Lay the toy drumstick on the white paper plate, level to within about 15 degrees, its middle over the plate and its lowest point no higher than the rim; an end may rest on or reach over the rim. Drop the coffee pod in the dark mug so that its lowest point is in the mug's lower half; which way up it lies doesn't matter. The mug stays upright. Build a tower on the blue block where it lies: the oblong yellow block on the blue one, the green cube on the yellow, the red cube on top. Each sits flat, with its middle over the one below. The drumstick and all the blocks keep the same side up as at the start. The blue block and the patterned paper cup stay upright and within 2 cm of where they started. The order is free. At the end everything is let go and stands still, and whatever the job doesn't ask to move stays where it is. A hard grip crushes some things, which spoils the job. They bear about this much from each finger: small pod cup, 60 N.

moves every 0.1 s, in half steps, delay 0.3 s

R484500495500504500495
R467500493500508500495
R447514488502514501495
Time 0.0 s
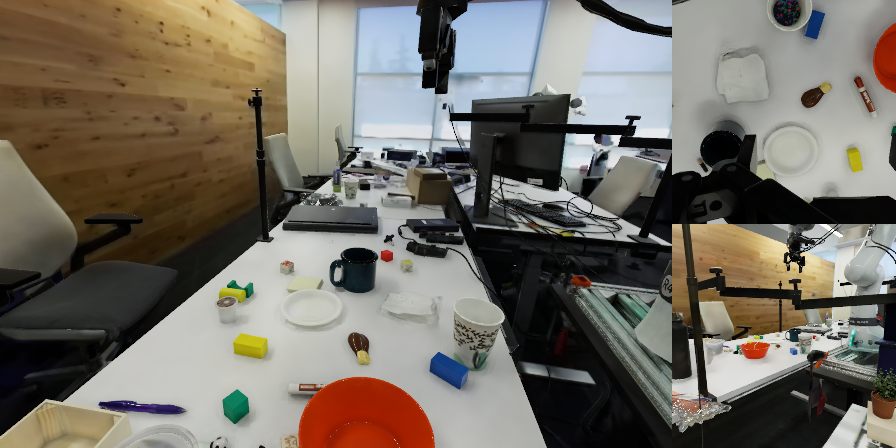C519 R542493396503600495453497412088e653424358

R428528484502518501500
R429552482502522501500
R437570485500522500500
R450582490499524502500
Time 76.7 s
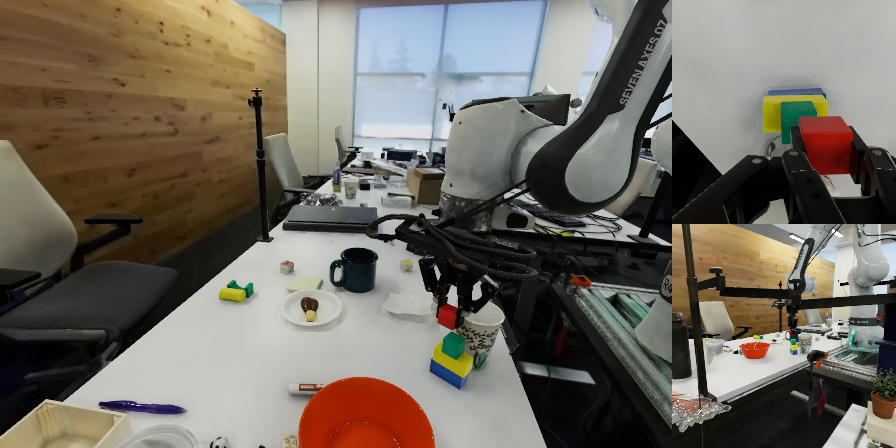C519 R551584369499600500432499574030e621428359

R515514497
R514508499
R512504500
R513502498
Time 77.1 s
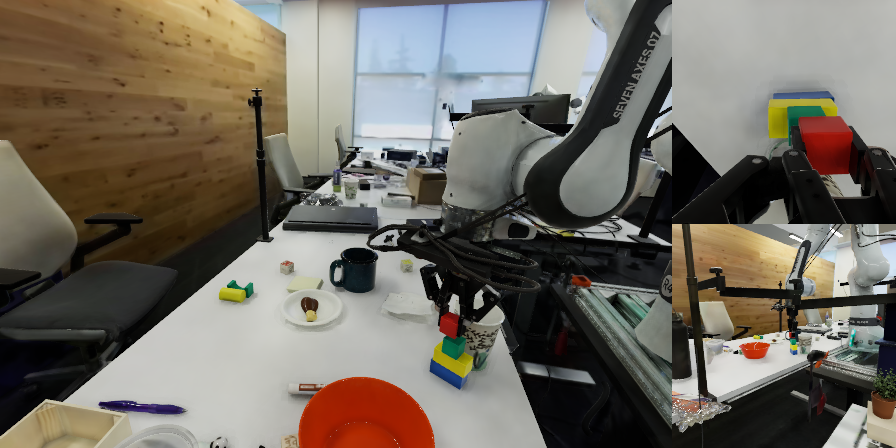C519 R552587369499600500432499573030e618429357

R513502498
R513502498
R513502498
R513502498
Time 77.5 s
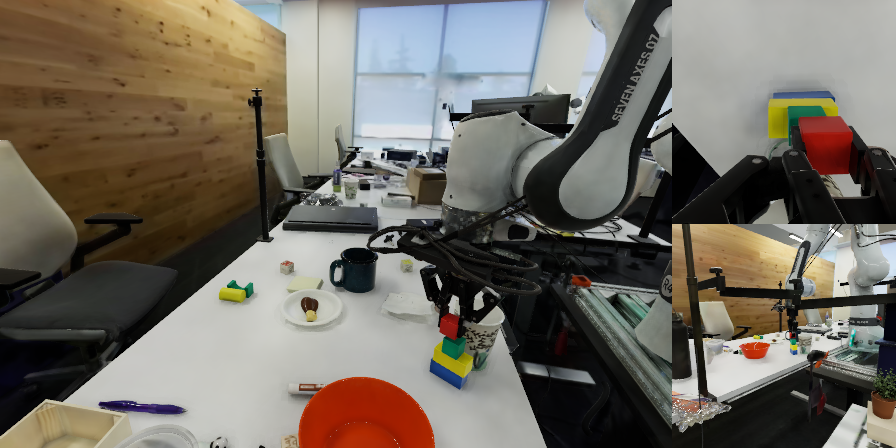C519 R552587369499600500431499573030e617429357

R510502499
R505500499
hold
hold
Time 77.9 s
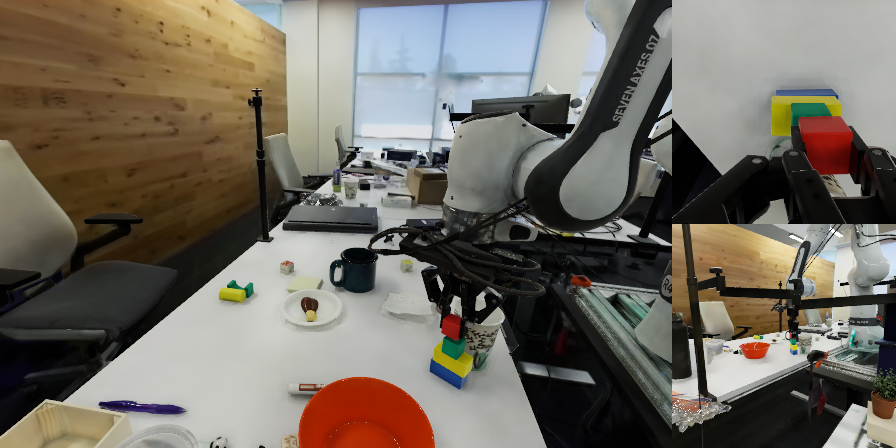C519 R553588369500600500430500572030e617429357

hold
hold
hold
R500504500
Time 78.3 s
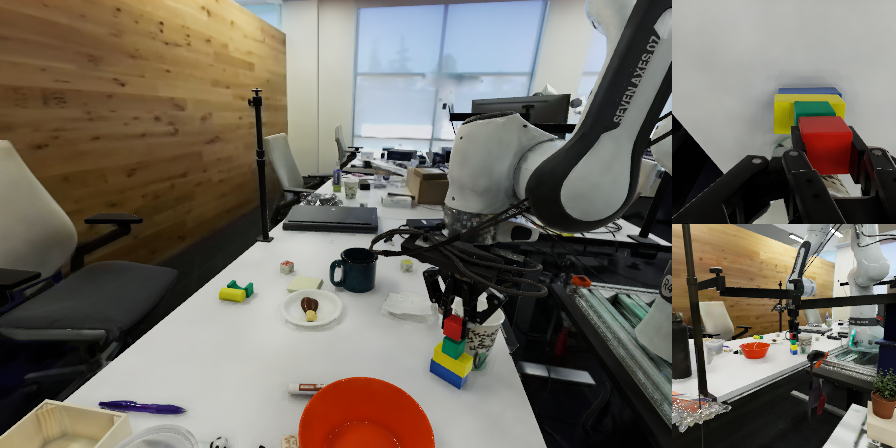C519 R554588369500600500430500572030e617429357

R500512500
R500512500500500500540
R499510497500500500540
R498508499502500501540
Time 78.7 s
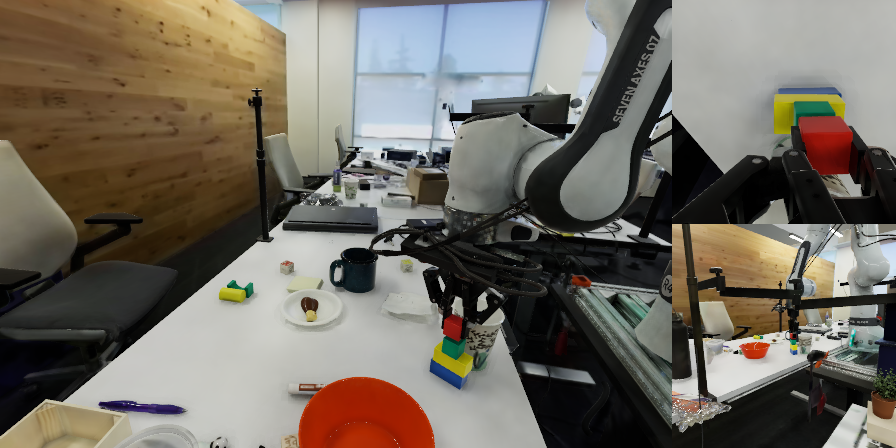C519 R554588369500600500431500572030e617429356

R497508498502500501531
R496482500502500501521
R496458500502500501511
R496426500
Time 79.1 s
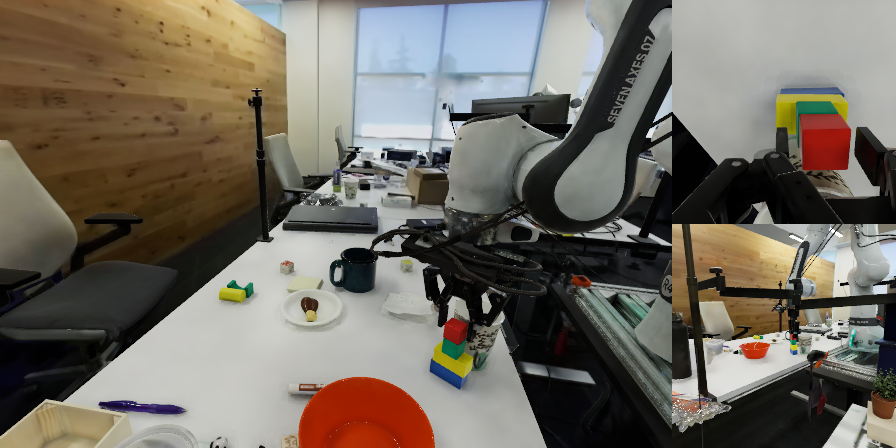C519 R554588368500600499431501572053e617429356

R500400496
R505378491
R507366492495504501500
R508370498495506501500
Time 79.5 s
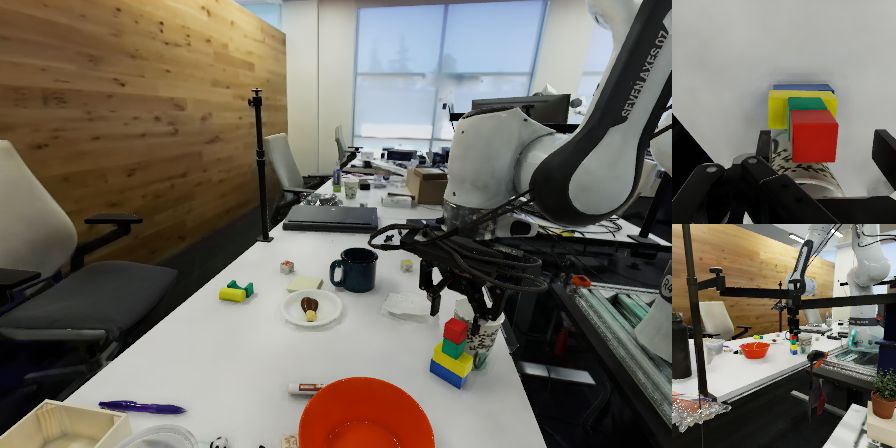C519 R553585369500600502429499571070e621428359

R507380504497506501500
R507414508
R506446510504504500500
R505472512507504500500
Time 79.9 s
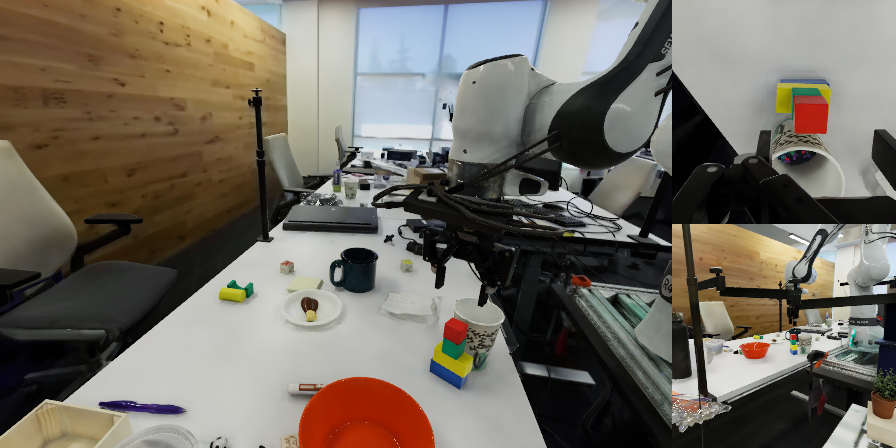C519 R553569367501600499429501571069e638425370

R505488515507506500500
R505492515507506500500
R506494517505506499500
R505494515505504499500
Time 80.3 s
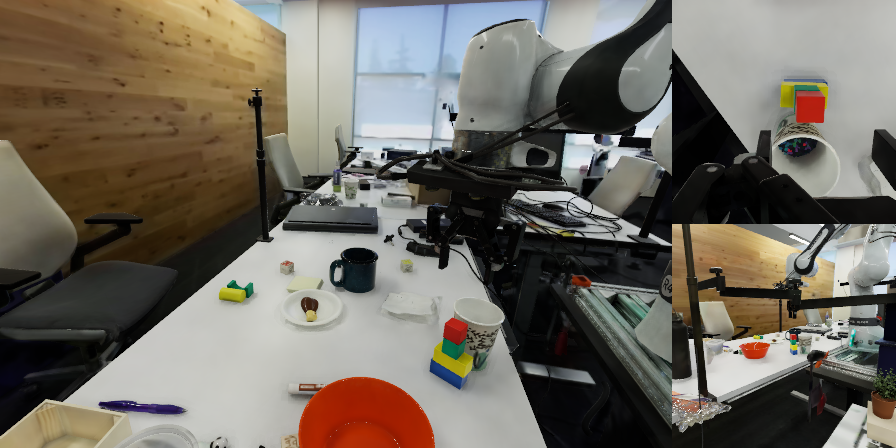C519 R553561366499600497429502570069e648425375

R502494508
R501494503
R500494500
hold
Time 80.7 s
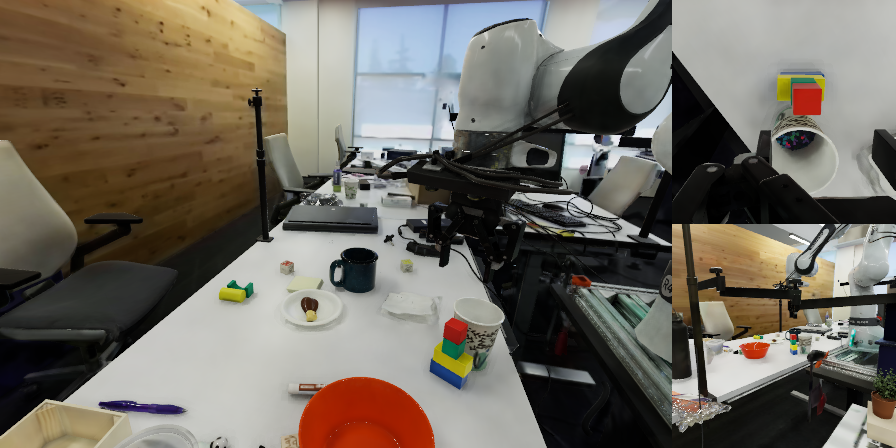C519 R554561368500600499430501572069e648425374

hold
hold
hold
hold
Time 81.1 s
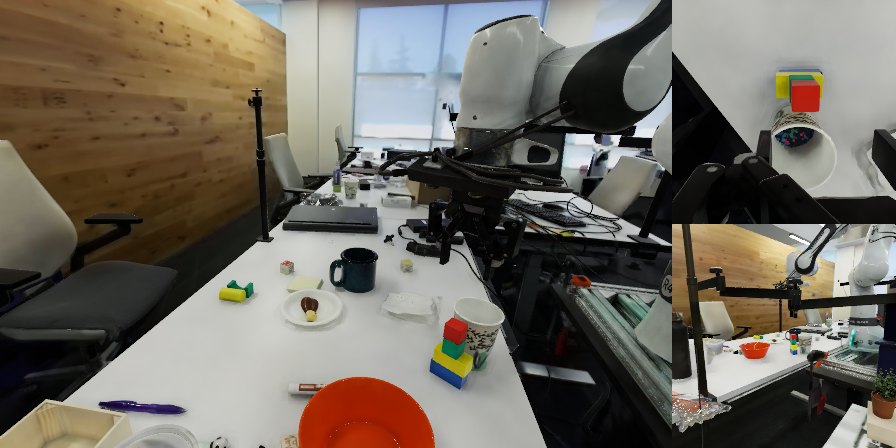C519 R554560369500600500431500572069e649425374

hold
hold
hold
hold
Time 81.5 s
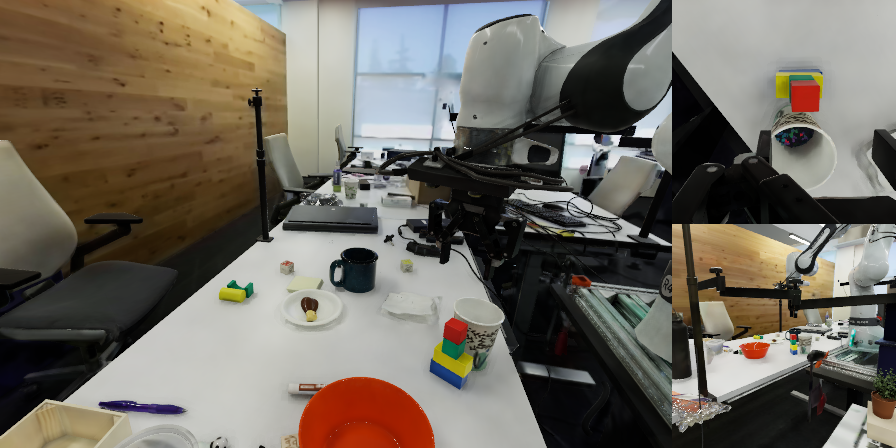C519 R554560368500600500431500572069e649425375

hold
hold
hold
hold
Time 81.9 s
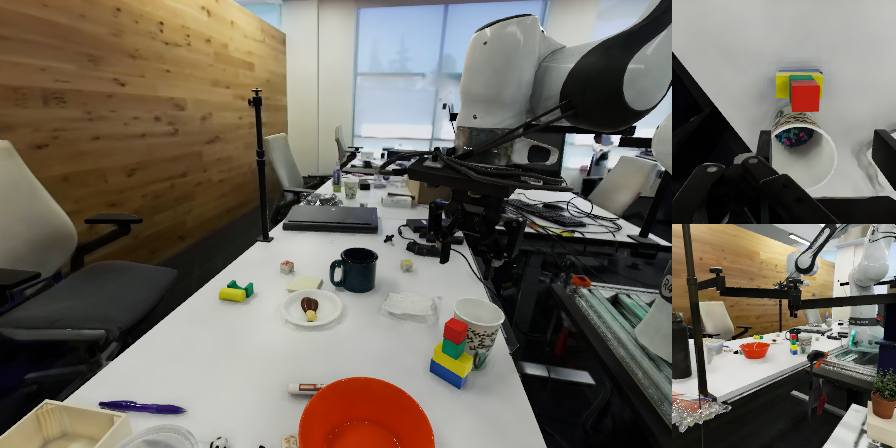C519 R554560368500600500431500572069e649425375

hold
hold
hold
hold
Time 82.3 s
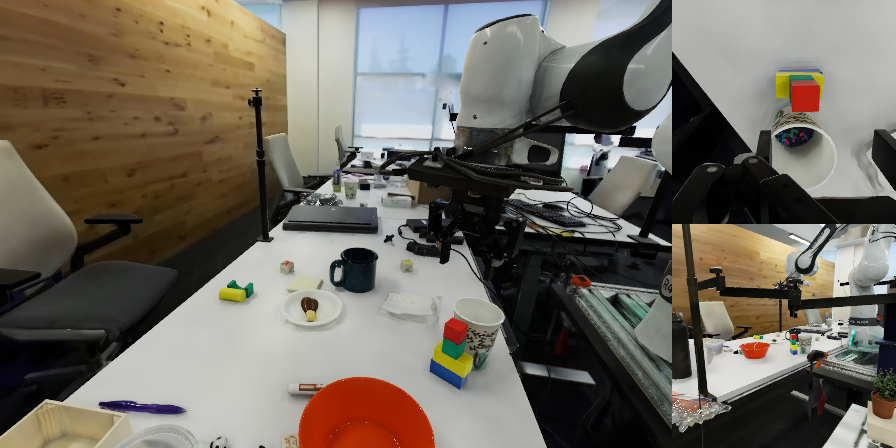C519 R554560368500600500431500572069e649425375

done
